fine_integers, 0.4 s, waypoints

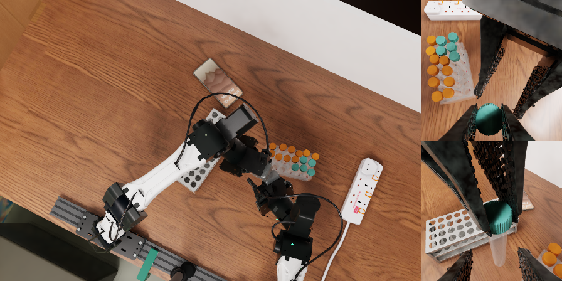R 330 -65 223, 45 81 -38, 87 -50 -3, 37. L 342 -49 262, -4 -66 -75, -100 2 3, 21. Camera 159 -11 1470, 16 8 -98, 44 -90 0
32952,-6464,22298,-19278,-10973,-12702,3740,34164,-4949,26191,17823,-17992,6401,2072

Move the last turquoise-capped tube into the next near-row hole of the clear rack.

33235,-6193,23207,-19277,-10915,-12872,3754,33782,-5738,27271,17362,-18062,6621,1499
